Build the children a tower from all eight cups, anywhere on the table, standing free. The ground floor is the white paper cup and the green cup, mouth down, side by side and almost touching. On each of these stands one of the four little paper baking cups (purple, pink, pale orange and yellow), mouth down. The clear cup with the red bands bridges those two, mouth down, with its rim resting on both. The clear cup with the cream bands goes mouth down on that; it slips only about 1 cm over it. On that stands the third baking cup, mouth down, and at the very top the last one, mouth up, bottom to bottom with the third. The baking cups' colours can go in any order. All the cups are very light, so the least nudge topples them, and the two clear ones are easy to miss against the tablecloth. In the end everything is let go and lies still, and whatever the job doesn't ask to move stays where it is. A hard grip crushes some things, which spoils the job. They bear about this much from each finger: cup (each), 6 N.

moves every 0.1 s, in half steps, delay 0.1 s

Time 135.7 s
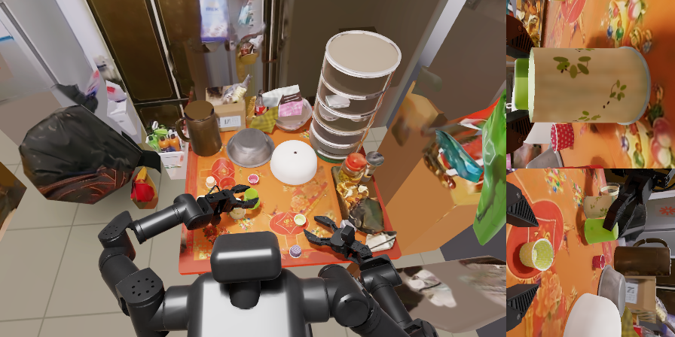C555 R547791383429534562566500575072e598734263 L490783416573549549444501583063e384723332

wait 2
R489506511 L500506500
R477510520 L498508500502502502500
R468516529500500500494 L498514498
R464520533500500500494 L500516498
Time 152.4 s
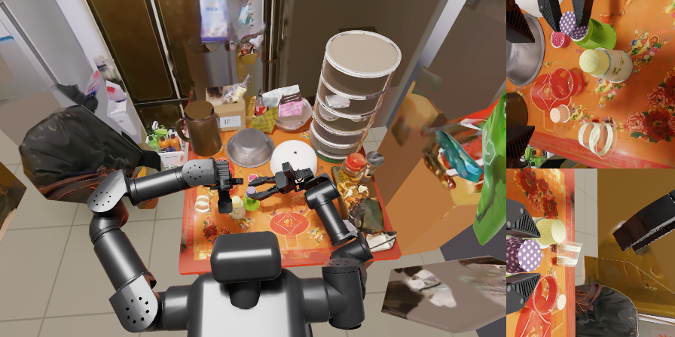C555 R485774413407537494494501600046e570744332 L460751410497587550400500493097e390684346

R500514502
R500510502
R500506502
hold
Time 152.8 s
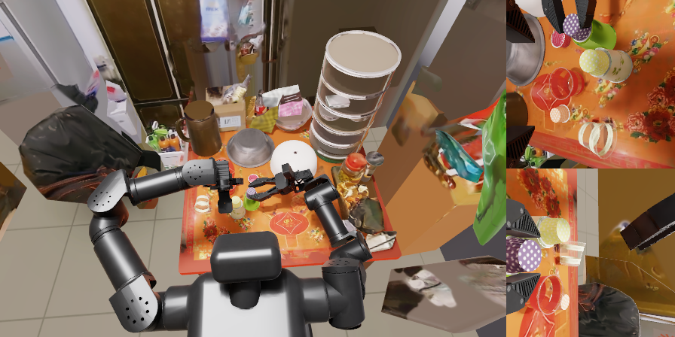C555 R484776413407537494494501600046e569744332 L460751410497587550400500493097e390684346

hold
hold
R502502502500500500520 L501512508
R502502500500500500520 L499526514
R502500500500500500516 L500552526
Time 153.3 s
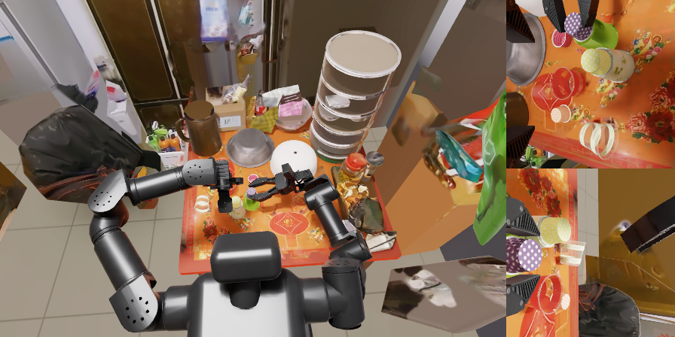C555 R485777413407537494494501600054e569744332 L460752412497586550400500493097e390685346

R502498500500500500506 L499572534
R516492501 L495590542
R528488502 L494598549
R546484504 L493590543
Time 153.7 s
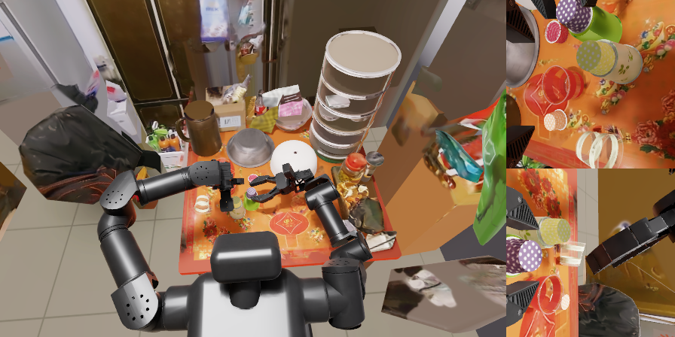C555 R487775414407537494494501600065e570743332 L460769421497586551400501494097e395691349

R554480504 L495578537e529542512
R561478505 L496556526e523534506
R561478505 L499540516
R567474505 L501516510
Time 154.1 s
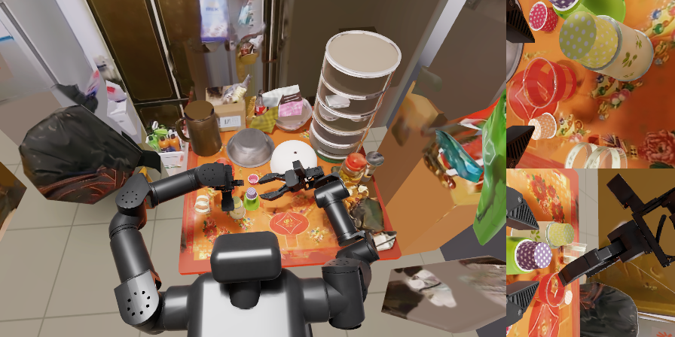C555 R496772414407537494494501600065e575742331 L459780427496587550400500493097e400697351

R573472506 L500508502
R561476505
R547484506 L504502498
R524490504 L504502498
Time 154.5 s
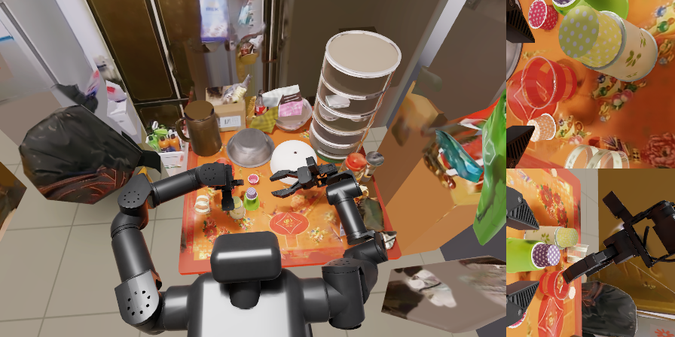C555 R508767415407537494494501600065e580739331 L459781428496587550400500493097e401698351

R510496503
hold
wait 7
L501510510
L501520518
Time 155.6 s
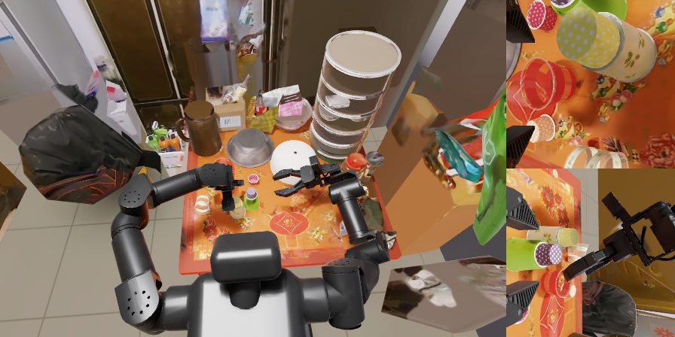C555 R510766415407537495494501600065e581739331 L460782428497587550400500493097e402698351

L496536524
L494546527
L492542521
L493534517
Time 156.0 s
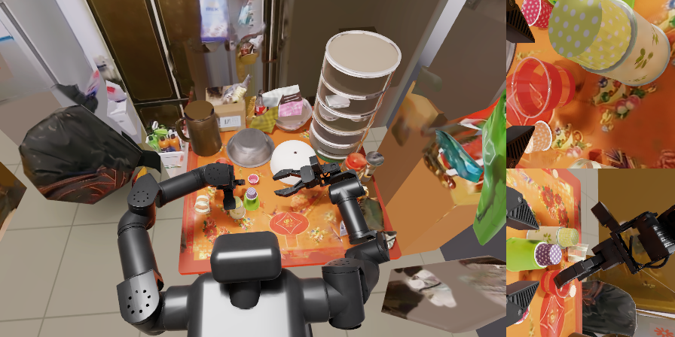C555 R510766415407537494494501600065e581739331 L460789433497587550400500494097e406700353

L495520512500500500488
L495514508500500500488
L494506504500500500477
L498502500500500500482
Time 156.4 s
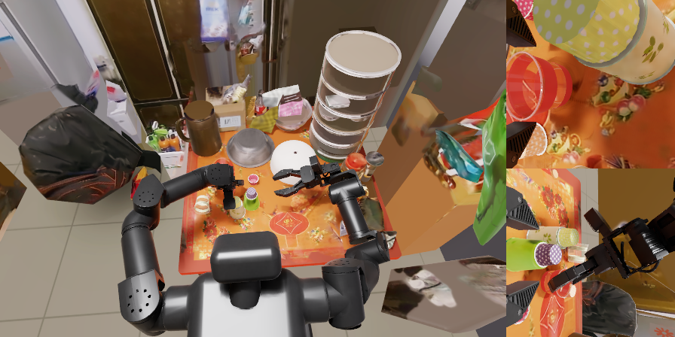C555 R510766415407537494494501600065e581739331 L459792435497587550400501494087e408702353

L498500500500500500489
hold
hold
hold
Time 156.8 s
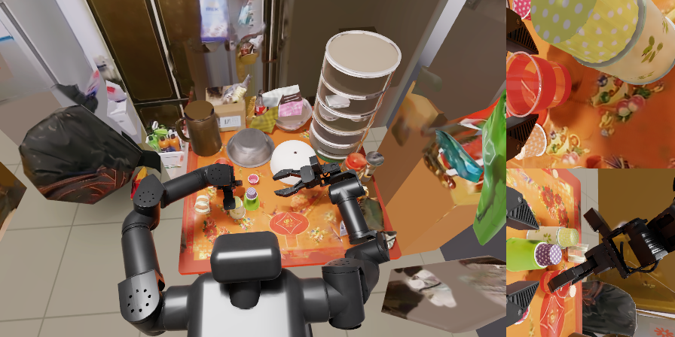C555 R510766415407537494494501600065e581739330 L459793435497587550400501494074e408702353

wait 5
R492488495496504504500 L500484500
R481478489491510509500 L500470500
R468460476481518518500 L506446500503498490500
R461446465474524524500 L512434497505496482500
R458434455468526529524 L515434489505490463500
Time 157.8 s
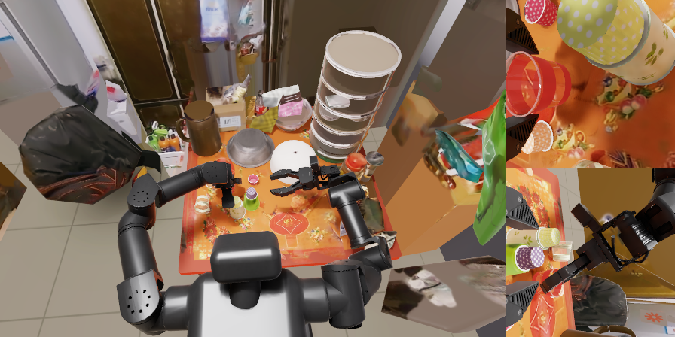C555 R505759412404527501504511599065e583742324 L459786434500586550400505492074e403700351

R458428451464528533524 L527436482506488447500
R458432455468524533519 L524446476503488440500
R461442459472518528507 L532452469501490438500
R466462477483512519500 L528456470497490440500
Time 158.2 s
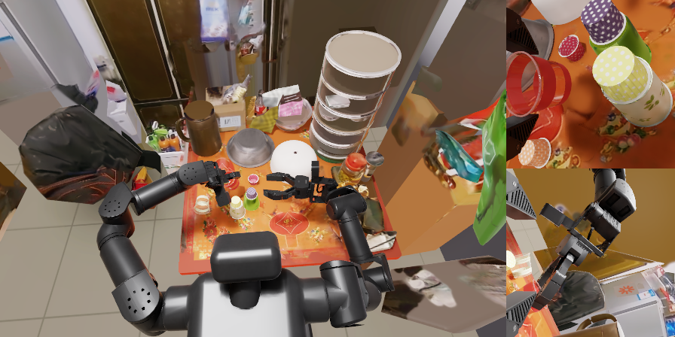C555 R497745404401507515516536592088e582748312 L463774431527580554410541485074e387701343

R467480491493506511500 L528456470495490440500e445540444
R480494498496502504500 L528456470493490438500e454540445
R492498499 L527458466491492438500
L524458468489496441500
